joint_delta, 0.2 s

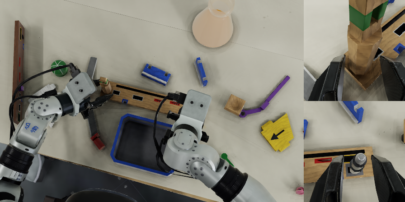R joints -50 -43 51 -20 102 23 -81, 323 -91 62, 71 -10 -70, -13 -99 1, 27. L joints -19 39 -9 -4 -22 31 -34, 334 123 26, 57 -64 -51, -74 -68 1, 34. Camera 102 -44 918, 25 6 -97, 22 -98 0

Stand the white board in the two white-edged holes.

R501490489441540502447501 L538530536453478514490501
